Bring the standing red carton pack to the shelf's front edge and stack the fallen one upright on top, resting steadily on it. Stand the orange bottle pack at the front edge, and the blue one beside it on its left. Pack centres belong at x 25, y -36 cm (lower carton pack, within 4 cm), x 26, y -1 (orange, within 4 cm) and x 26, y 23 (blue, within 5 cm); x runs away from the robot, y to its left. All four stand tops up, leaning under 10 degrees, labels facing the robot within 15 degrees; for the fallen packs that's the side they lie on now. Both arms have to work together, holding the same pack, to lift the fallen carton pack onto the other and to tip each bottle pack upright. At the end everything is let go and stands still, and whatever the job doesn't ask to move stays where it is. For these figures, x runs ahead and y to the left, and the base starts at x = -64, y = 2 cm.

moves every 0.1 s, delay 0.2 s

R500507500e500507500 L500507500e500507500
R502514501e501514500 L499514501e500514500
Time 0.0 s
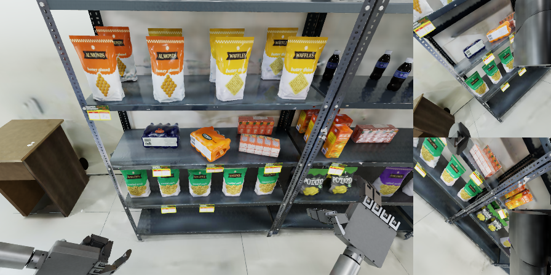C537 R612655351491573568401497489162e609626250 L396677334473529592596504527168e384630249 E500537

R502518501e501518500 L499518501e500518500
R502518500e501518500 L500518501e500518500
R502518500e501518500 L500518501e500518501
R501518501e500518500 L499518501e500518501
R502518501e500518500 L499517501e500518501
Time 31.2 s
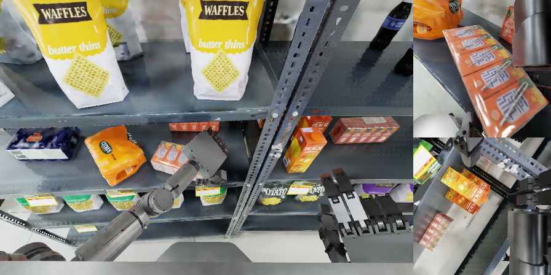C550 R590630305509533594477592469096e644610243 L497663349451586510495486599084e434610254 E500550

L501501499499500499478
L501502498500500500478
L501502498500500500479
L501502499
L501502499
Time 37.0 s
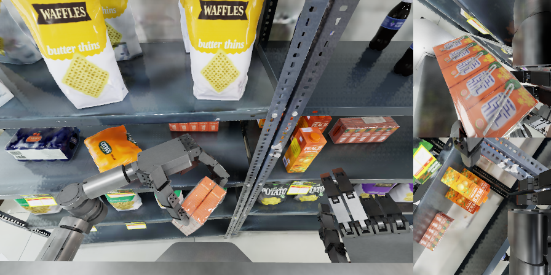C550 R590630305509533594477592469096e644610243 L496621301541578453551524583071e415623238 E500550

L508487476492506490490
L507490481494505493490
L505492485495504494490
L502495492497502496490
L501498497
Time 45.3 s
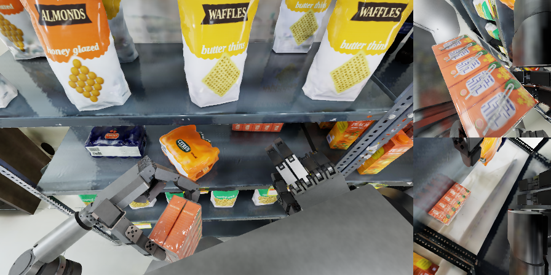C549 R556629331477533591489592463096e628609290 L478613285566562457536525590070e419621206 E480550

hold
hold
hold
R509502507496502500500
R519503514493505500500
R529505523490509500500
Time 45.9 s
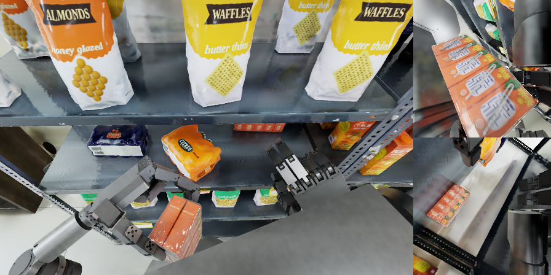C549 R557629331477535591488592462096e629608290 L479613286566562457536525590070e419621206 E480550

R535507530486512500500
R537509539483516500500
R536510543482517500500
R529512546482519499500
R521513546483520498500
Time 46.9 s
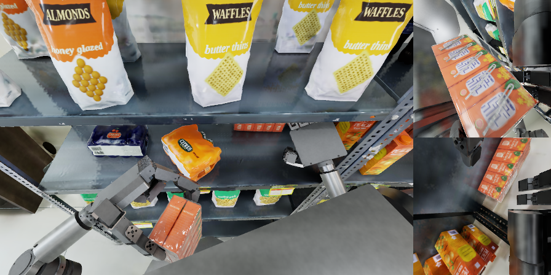C549 R582641371525578557458562434096e639601289 L479613286566562457536525590070e419621206 E480550

R488509525493511500500
R489507519495509501500
R490506515496507501500
R494503508498503500500
R498501502
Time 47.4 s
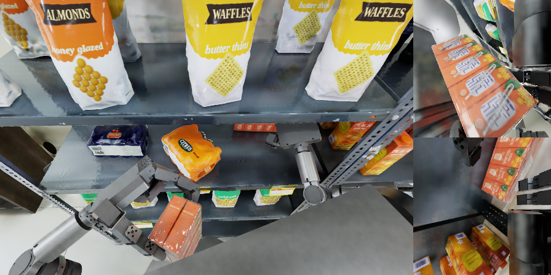C549 R577646384536584540444554437096e627608294 L479613286566562457536525590070e419621206 E480550

hold
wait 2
R500502511499501504500
R501504522498502507500
R502504531497503509500
R501504536497503510500
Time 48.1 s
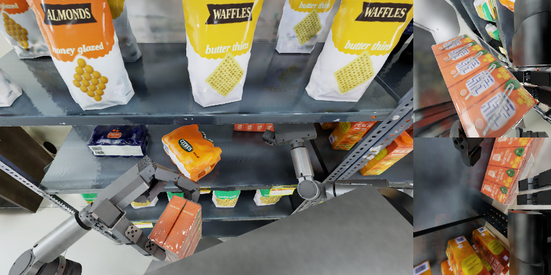C549 R576647389534587537441550437096e624609296 L479613286566562457536525590070e419621206 E480550

R502503534497502510506
R502503529497502509506
R502503523498502506500
R501502518499502505500
R500501509
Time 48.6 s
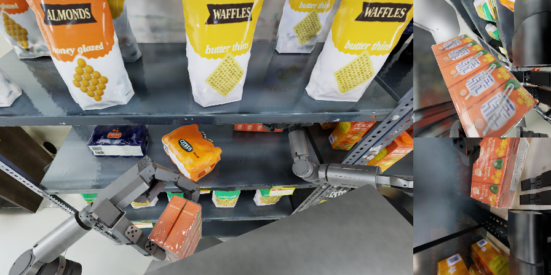C549 R577650405520593530431535437102e619608302 L479613286566562457536524590070e420621206 E480550

R500500502
hold
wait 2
R500505501
R500510500
R500512500
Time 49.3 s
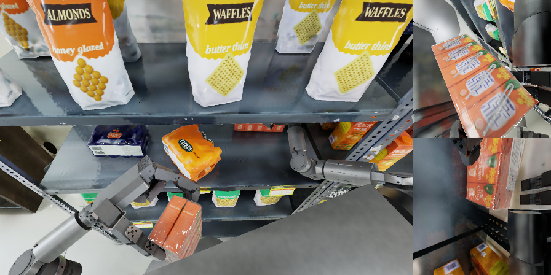C549 R578650408517594529428532438102e617608304 L479613286566562457536524590070e420621206 E480550

R500512500
R500510500
R500510500
R500510500
R500510500
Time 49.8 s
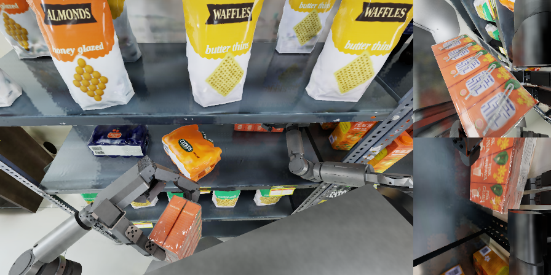C549 R578656408517594529428532438102e614609304 L479613286566562457536524590070e420621206 E480550

R500508500499500499494
R500505501498500499494
R500502503498500500487
R500500503498500501489
R500499503498500501486
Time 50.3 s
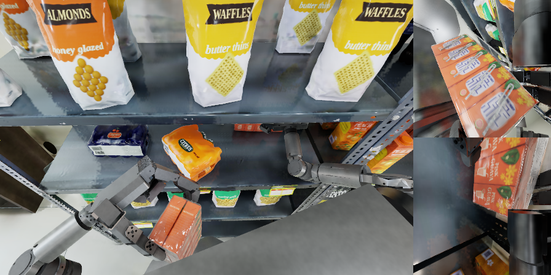C549 R577659409517594528429532437094e612609304 L479613286566562457536524590070e420621206 E480550

R500499502497500500489
R500499502497500500486
R500499503498499500490
R500499503498500500486
R500499503498500500489
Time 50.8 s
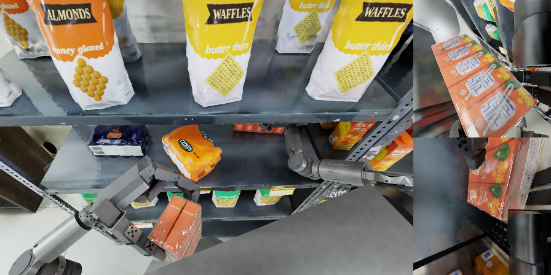C549 R577658410516596524428528436071e613608305 L479613286566562457536524590070e420621206 E480550

R500499502498500500484
R501499502498500500487
R501499503497500500482
R501498503497500500486
R500499502499500500474
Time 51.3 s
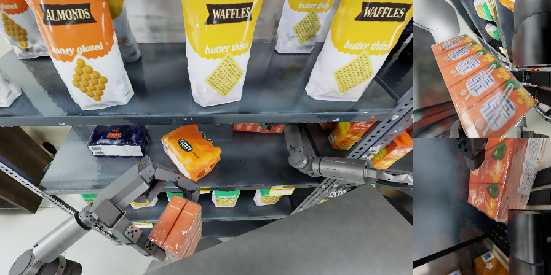C549 R576659411516597519429525434055e614607306 L479613286566562457536524590070e420621206 E480550

R500500501500500500476
R500500500500500500481
R500501500500500500487
R500501500500500500488
R500500500500500500488
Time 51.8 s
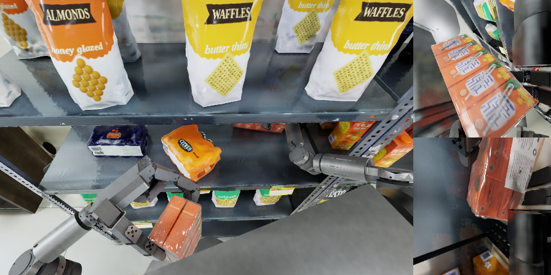C549 R577657412516597518428524434038e614607306 L479613286566562457536524590070e420621206 E480550

R500500500500500500488
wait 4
R499497498
R499493496
R498493495499500500490
R498494494497500501490
R498496493495500501490
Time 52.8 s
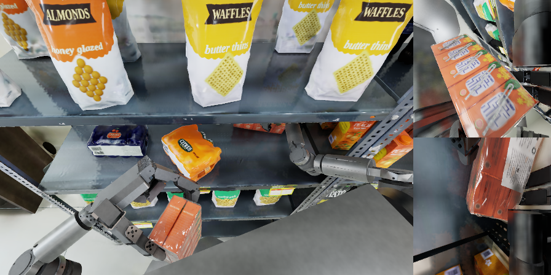C549 R577657411517597516429524434037e616607306 L479613286566562457536524590070e420621206 E480550

R498498493494500501490
R497499492493500502490
R497500491492500502490
R496500487490499502490
R496500484489499502490
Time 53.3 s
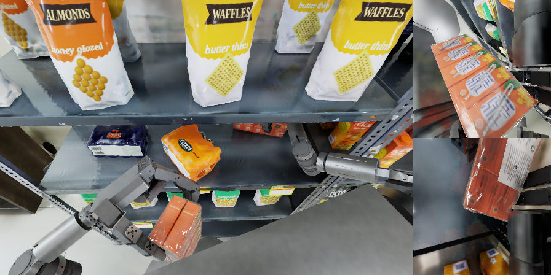C549 R576656406517598505429516432036e619606304 L479613286566562457536524590070e420621206 E480550

R497500474491494502490
R498500465494489502490
R501500460497488501490
R504501459500489500490
R505502458500491499490
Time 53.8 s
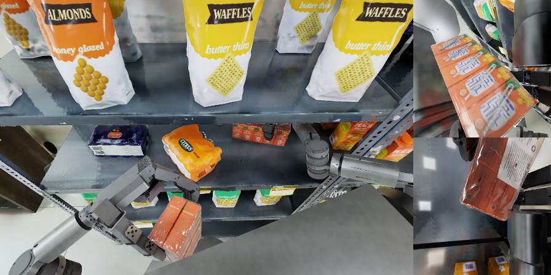C549 R575656393514599492437503423036e628604299 L479613286566562457536524590070e420621206 E480550

R505502459500493499490
R505502459500494500490
R505502458500494500490
R505502460499495500490
R504502463499495500490
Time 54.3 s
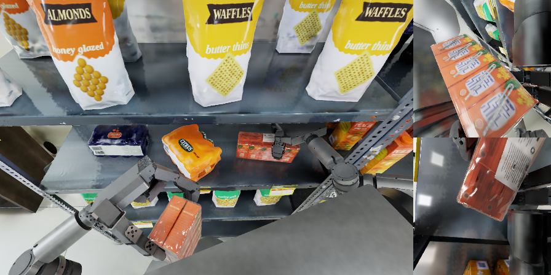C549 R577656371516599494449503414035e642598288 L479613286566562457536524590070e419621206 E480550

R503503469500495500490
R503503474500496500490
R503506482
R501508489
R500505496
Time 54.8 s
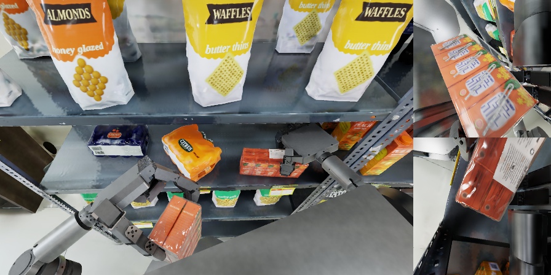C549 R578657354516599495456503410035e649591281 L479613286566562457536524590070e419621206 E480550

R499502499
hold
hold
hold
R500500498500500500514
R500500496500500500510
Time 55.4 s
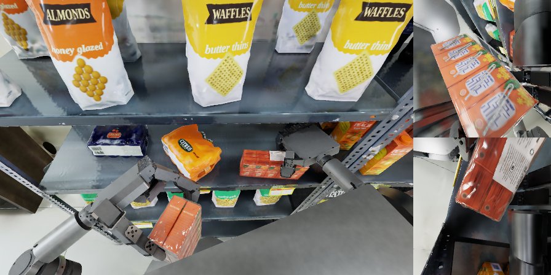C549 R578658354515599496456503410035e650591281 L479613286566562457536524590070e419621206 E480550

R500500495500500500520
R499501495500500500516
R499501498500500500540
R500500500500500500540
R500500500500500500540
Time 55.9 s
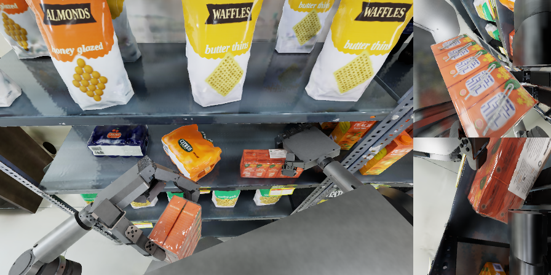C549 R578658352516599496456503410075e650591280 L479613286566562457536524590070e419621206 E480550

R500500500500500500534
R500501500500500500517
hold
hold
hold
